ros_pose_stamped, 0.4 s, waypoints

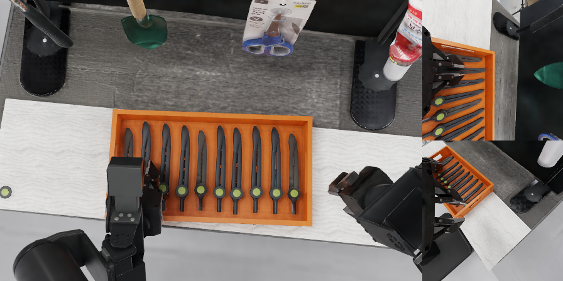R 406 -209 125, 18 19 -97, -65 -72 -26, 31. L 429 102 32, 71 3 -70, 5 -100 0, 13. Camera 298 -21 950, 21 2 -98, 9 -100 0
right_pose: {position: {x: 0.4060, y: -0.2094, z: 0.1250}, orientation: {x: -0.926, y: 0.355, z: -0.049, w: 0.119}}
right_gripper: {position: 0.0307}
left_pose: {position: {x: 0.4294, y: 0.1021, z: 0.0324}, orientation: {x: -0.922, y: -0.021, z: -0.387, w: 0.010}}
left_gripper: {position: 0.0126}

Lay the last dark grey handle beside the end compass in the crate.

right_pose: {position: {x: 0.4061, y: -0.2094, z: 0.1251}, orientation: {x: -0.926, y: 0.355, z: -0.049, w: 0.119}}
right_gripper: {position: 0.0308}
left_pose: {position: {x: 0.4290, y: 0.1008, z: 0.0269}, orientation: {x: -0.922, y: -0.020, z: -0.386, w: 0.009}}
left_gripper: {position: 0.0000}
